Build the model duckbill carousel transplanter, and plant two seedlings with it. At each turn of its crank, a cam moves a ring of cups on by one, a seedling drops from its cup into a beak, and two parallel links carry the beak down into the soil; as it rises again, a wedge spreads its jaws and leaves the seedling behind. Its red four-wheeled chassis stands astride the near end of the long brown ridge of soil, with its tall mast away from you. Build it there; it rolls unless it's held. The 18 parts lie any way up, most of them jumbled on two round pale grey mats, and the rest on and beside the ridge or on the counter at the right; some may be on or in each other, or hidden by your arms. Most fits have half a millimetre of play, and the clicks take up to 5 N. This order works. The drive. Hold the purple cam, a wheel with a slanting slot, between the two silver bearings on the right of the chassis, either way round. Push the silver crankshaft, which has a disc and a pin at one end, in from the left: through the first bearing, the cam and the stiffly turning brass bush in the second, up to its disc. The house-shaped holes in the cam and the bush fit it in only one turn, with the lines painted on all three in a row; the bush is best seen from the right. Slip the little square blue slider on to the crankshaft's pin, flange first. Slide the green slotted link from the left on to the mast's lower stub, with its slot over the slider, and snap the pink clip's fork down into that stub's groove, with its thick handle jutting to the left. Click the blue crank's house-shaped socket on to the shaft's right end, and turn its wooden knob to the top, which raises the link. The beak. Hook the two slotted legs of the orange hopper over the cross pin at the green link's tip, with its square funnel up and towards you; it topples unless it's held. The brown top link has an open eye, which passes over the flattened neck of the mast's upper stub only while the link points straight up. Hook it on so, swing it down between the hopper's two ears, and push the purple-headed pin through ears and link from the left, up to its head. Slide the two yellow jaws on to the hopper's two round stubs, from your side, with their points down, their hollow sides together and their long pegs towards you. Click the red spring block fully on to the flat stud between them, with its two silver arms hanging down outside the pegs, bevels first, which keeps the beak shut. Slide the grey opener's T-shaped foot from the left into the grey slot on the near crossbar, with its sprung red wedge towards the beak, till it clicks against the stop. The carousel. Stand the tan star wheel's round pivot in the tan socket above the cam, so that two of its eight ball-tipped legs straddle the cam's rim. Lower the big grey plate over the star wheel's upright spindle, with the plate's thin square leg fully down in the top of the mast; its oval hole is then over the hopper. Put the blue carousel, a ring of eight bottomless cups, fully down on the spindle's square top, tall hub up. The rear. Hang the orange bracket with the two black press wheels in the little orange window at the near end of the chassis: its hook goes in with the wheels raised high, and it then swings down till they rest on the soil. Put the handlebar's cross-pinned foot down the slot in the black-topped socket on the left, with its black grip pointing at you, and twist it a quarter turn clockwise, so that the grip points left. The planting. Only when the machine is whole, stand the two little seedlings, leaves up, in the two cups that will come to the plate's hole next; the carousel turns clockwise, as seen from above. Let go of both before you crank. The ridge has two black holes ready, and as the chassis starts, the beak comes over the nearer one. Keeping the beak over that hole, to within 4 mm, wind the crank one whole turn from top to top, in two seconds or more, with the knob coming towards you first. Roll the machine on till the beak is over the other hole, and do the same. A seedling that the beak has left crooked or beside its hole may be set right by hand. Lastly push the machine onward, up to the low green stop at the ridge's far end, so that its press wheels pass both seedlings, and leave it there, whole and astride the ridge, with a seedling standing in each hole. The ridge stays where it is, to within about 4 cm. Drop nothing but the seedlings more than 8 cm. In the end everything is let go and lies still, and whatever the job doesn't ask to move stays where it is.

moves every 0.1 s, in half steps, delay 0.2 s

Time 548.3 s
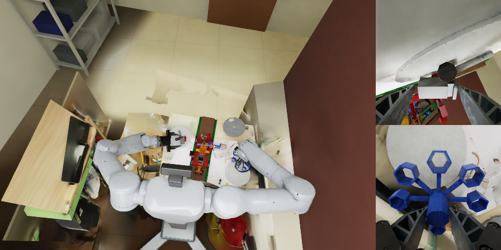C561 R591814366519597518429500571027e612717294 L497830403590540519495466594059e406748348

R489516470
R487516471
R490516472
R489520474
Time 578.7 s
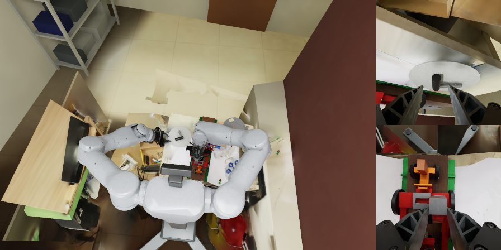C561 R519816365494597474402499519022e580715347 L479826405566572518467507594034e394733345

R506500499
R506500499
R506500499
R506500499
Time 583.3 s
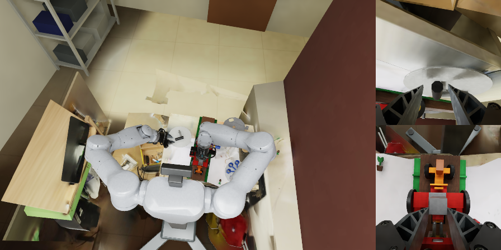C561 R526816364494596474402499518022e585714344 L484833406567572518468507594034e399737348

L505504502
L507506501
L507506501
L505506502
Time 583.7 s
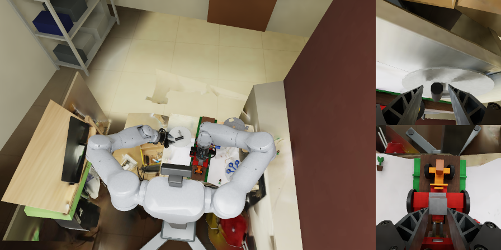C561 R526816364494596474402499518022e585714344 L485833406567572518468507594034e400738349

L503504503
hold
hold
L500498500499500498466
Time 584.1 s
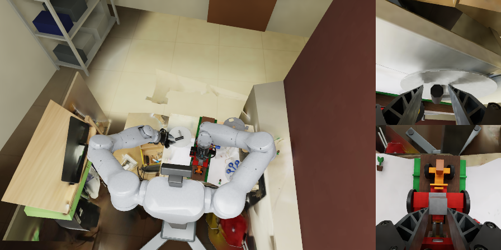C561 R526816364494596474402499518022e585714344 L486835406567572518467507594034e401739349

L502498499499500498466
L500500500500500500480
L500500500500500500484
L500500500500500500484
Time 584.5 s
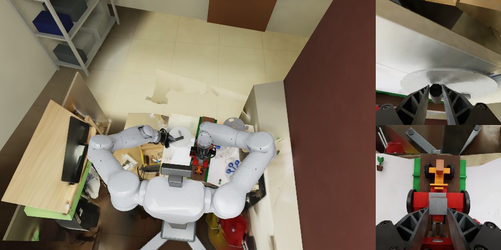C561 R526816364494596474402499518022e585714344 L486834406567572517468508594017e401739349

L500500500500500500484
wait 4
R503500501500500500514 L500488500
R503500501500500500513 L501476497
R501500502500500500511 L500468500
R495498502 L501466502
R496498502 L501468502
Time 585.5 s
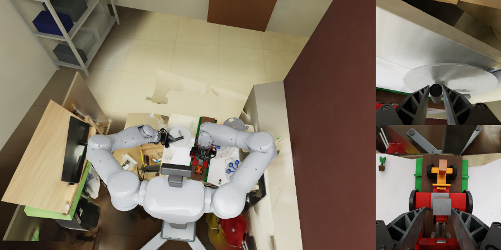C561 R527816364495596474402499518032e585714343 L486833406567572517468508594017e400738349

R496498502 L505470498498496496490
L508472494495494494490
L509472491493494494490
L510470493494494496490
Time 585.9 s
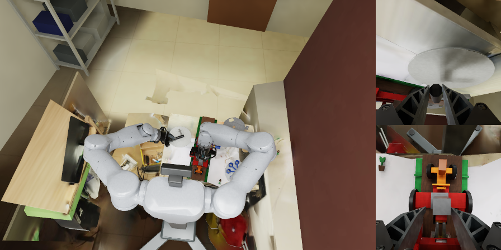C561 R527816364494596474402499518033e585714343 L487826405568571517466510594017e398735348

L512470492496494495490
L512470492496494495490
L511472491495494494490
L509476496498494495490
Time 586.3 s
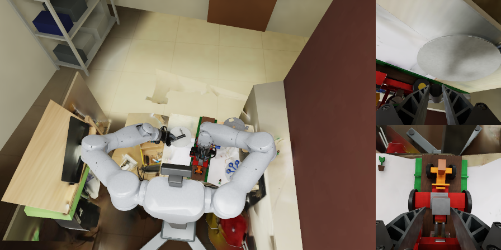C561 R527816364494596474402499518033e585714343 L489821403569570517462515591017e396734346

R501476506 L520456482489486490490
R501452513 L538430468479478483490
R510432522505502506500 L547420459478478481490
R518422525509506511500 L546424460478478481490
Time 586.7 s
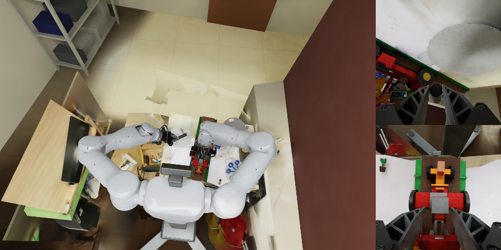C561 R526813364494596474402499518033e586713343 L493814400572567519455524586017e393732344

R527422525513512518500 L545432458478478479490
R530424524516514526500 L545438458478476479490
R535426524517518528500 L545446458478476479490
R535428524517518528500 L547450457478478481490
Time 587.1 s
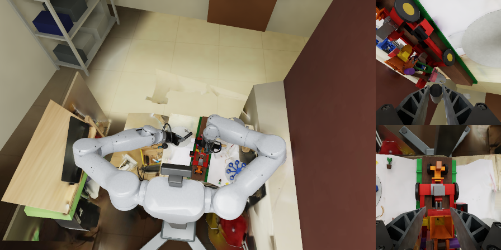C561 R529798369483596480403487522033e593707335 L503799393577559522446545571017e390731341

R525446517512514521500 L534466467485484485490
R518464512508510514500e522492457 L522478477491492489490
R512472508507506510500e516492467 L517488484490492493490
R516474506507506510500 L518486486492490493490
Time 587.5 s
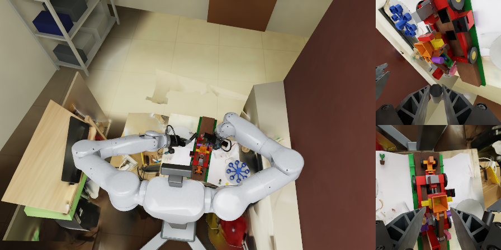C561 R534786373465593492410468529033e604706320 L510791386581553525443560556017e389733340

R514474507507506510500 L520484482492492493490
R511480506505504506500 L515490485493494494490
R506490504 L517488484492494493490
L520490480490490492490
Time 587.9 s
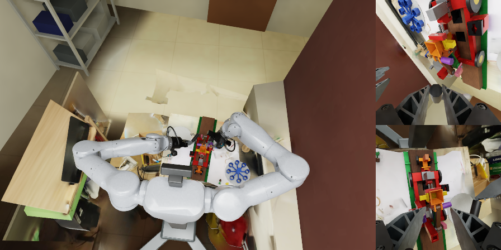C561 R537780374458591498413461531033e607705314 L513788383581551528442566548017e390734340

L523488479490490492490
L524488476490490492490
L519490483492494493490
L520492480491494491490
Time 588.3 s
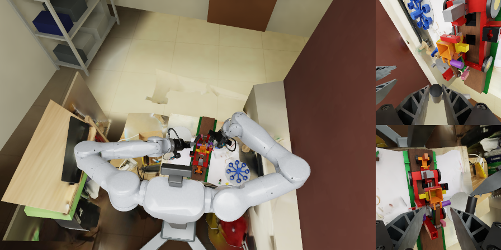C561 R537780374458591498413460531033e607705313 L517786380582548531443572539017e391736340

L520492482491490491490
L526494475489490490490
L525492478489490490490
L517496484493494494490
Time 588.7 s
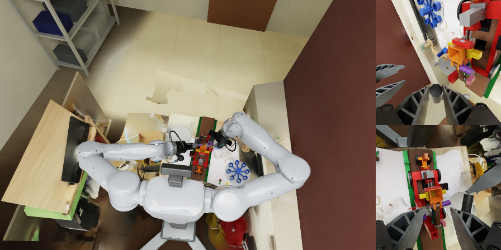C561 R537780374458591498414460531033e607705313 L520785377583545534445578530017e392738341

L517496484493494494490
L517498484490492493490
L520498480490494492490
L517498484492494493490
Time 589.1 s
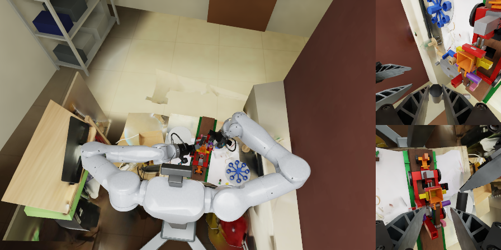C561 R537780374458591498414460531033e607705313 L524784375582543536447582522017e395741341

L515500485493494494490
L513500485493494494490
L510498489496496495490
L510500489497496497490
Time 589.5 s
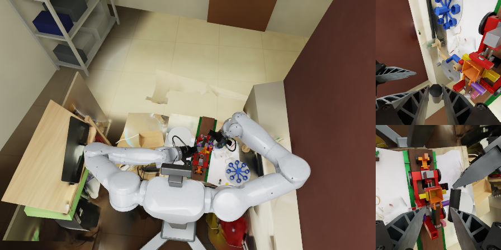C561 R537780374458591498414460531033e607705313 L527784372582542538450585514017e397745342

L510500489496496495490
L512500488496498495490
L508502490497496497490
L507502492497496497490
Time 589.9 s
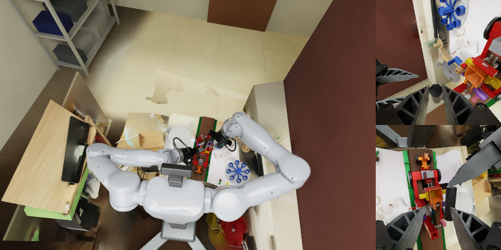C561 R537780374458591498414460531033e607705313 L528784370582540540452587510017e398747342

L508502488495498498490
L507502490
L507500492497498497490
L506500493
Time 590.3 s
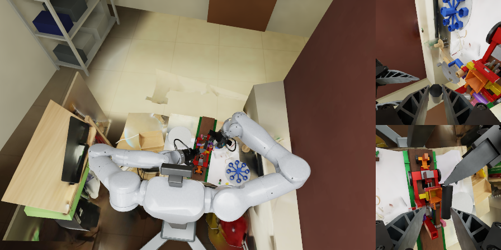C561 R537780374458591498414460531033e607705313 L530785369582540541453588507017e400749342

L506500493498498496490
L506500493
L506502493497498497490
L506502493
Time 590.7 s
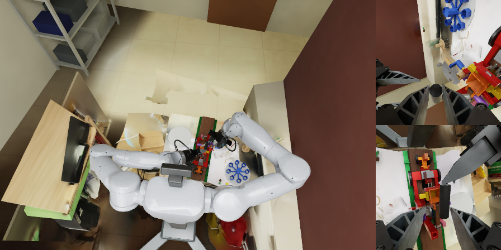C561 R537780374458591498414460531033e607705313 L531785369582539542455589505017e401750342

L506500493497498499490
L505500496497498499490
L506500493497498497490
L506500493
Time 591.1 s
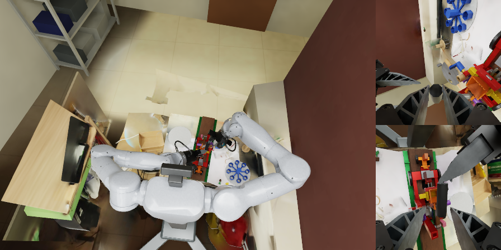C561 R537780374458591498414460531033e607705313 L531785368581539543455590502017e402751342

L505500496
L503500497
hold
hold
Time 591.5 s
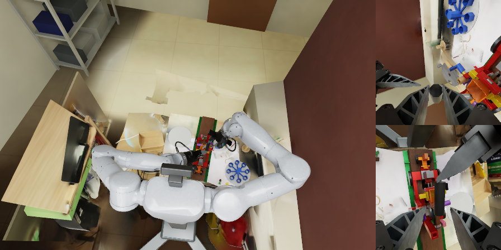C561 R537780374458591498414460531033e607706313 L532785367581539543456590501017e402752342

hold
R496506500499502503500
R494512501
R496518500
R496518500
R495516498
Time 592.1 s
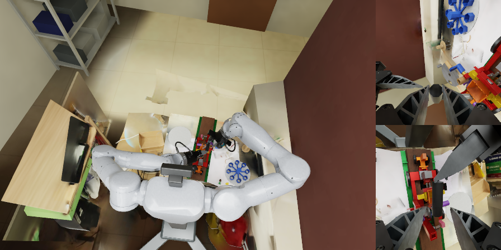C561 R536780374456590499414459531033e607706313 L532785367581539543456590501017e402752342

R495514498
R495514498501500502500
R496514500
R497512497
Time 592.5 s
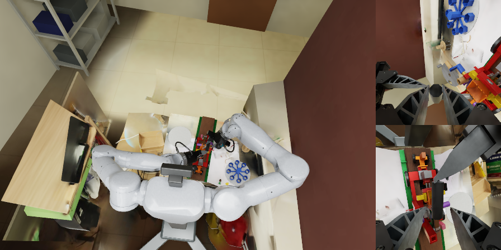C561 R535783375456590499415458531033e607706314 L532785367581539543456590501017e402752342

R498510496
R499510498
R497510497
R497510497
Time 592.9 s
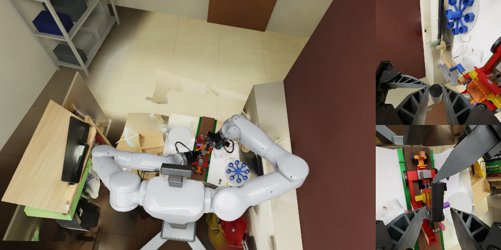C561 R535784375455589499415458531033e607707314 L532785367581539543456590501017e403752342

R497510497
R497510497
R497510497
R497510497
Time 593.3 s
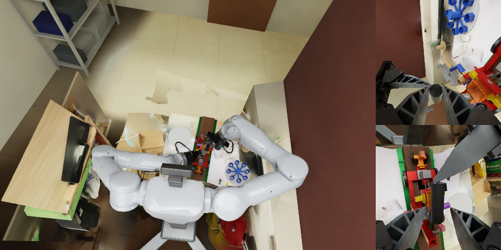C561 R534785375455589500415458531033e607707315 L532785367581539543456590501017e403752342

R497510497
R497510497
R497510497
R497510497
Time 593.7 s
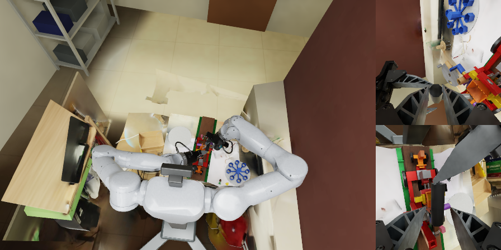C561 R534786375455589500415458531033e606708315 L532785367581539543456590501017e403752342

R497508499
R497504499
R499504498
R499504498497500499467
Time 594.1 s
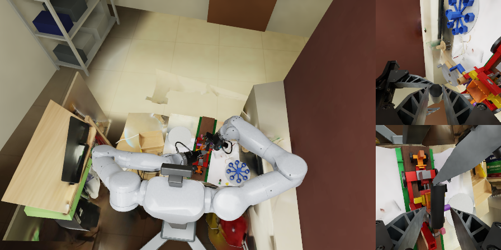C561 R533787375455589499415458531033e606708316 L532785367581539543456590501017e403752342

R500504500497500499467
R500504500500500500481
R499502498500500500483
R501500497500500500483
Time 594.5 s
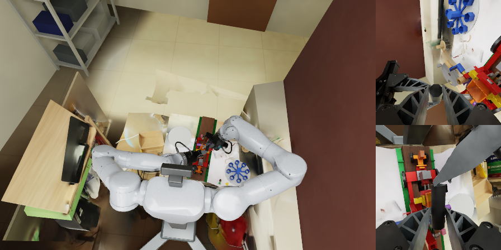C561 R533787375456590499415458531018e606708316 L532785367581539543456590501017e402752342

R500500500500500500484
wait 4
L500498500499500498514
L500498500499500498512
L500498500500500500509
L497504503
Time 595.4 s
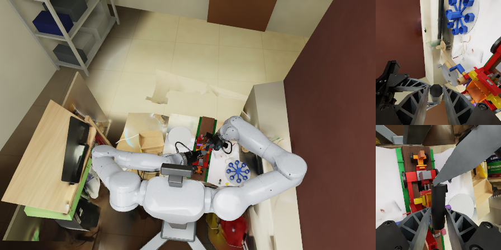C561 R533788374456590499415458531018e606708316 L532785367582539543457590501023e402752342

L497502503
L499502503
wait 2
L493498499
L487496495
L485494491
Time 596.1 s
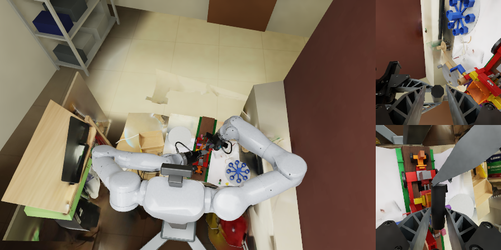C561 R533788374456590499415458531018e606708316 L532785366582539543457590501028e402752342

L485496491
L490498493
L490498493
L491496491
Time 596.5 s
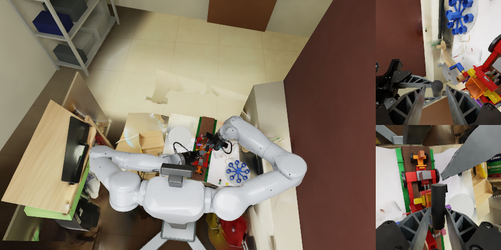C561 R533787374456590499415458531018e606708316 L530784366582539543457590501028e400751341

L491498491
L491498491
L492498493
L492498493
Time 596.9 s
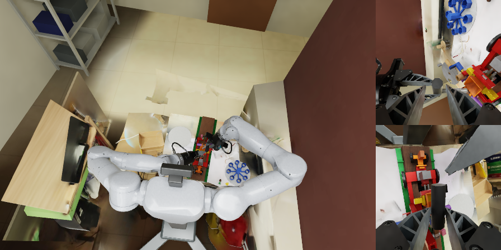C561 R533787374456590499415458531018e606708316 L528783365582539543457590501028e398750340

L492498493
L492500493
L494500492
L494498492
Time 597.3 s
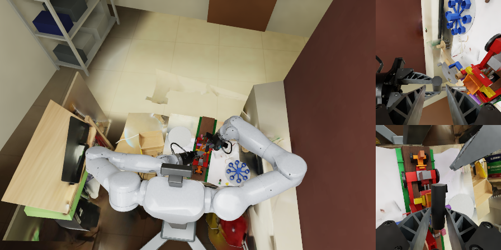C561 R533788374456590499415458531018e606708316 L526782364581539543457590501028e397749339

L494498492
L492498493
L492500493
L495500494
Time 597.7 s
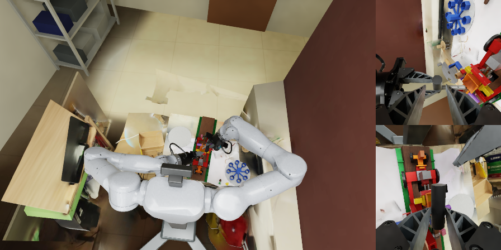C561 R533788375456590499415458531018e606708316 L525782363581539543457590501028e396748338

L498500495
L498500495
L498502496
L500502496
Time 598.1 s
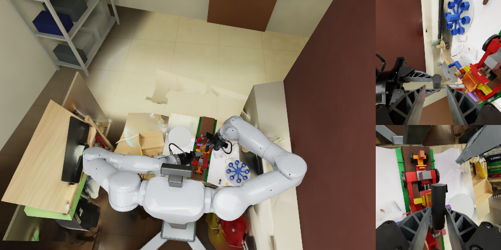C561 R533788375456590499415458531018e606708316 L524781363581539543457590501028e395747337

L500502496
L500502496
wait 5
L489502505491496500500
L478504510481494502500
L475502518480494500500
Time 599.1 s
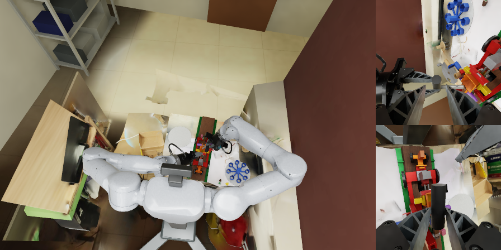C561 R533788375456590499415458531018e606708316 L524782362581540542457590499028e394747337

L474500520482492499500
L472500521481492502500
L481500515487494501500
L481498517488494499500
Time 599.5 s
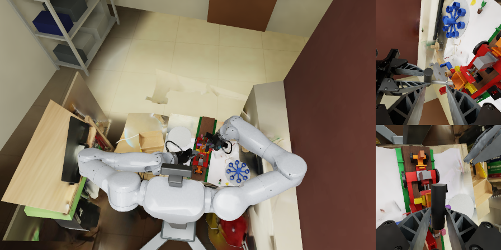C561 R533788375456590499415458531018e606708316 L519783364579547539457588483028e391744335

L477502517480492500500
L472502521481492502500
L479500521487494501500
R497488499 L480500520489494500500
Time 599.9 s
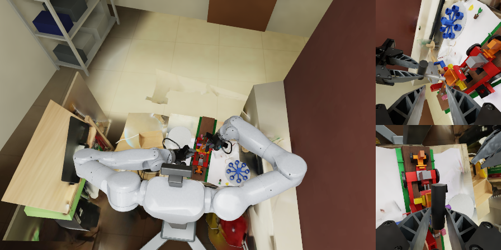C561 R533788375456590499415458531018e606708316 L515784366578552536457585469028e388742333

R496478500500500496490 L481502517487494501500
R492470501502498495490 L480502518486494502500
R489468500502496495490 L480500518487494501500
R492470501 L480500520489494500500
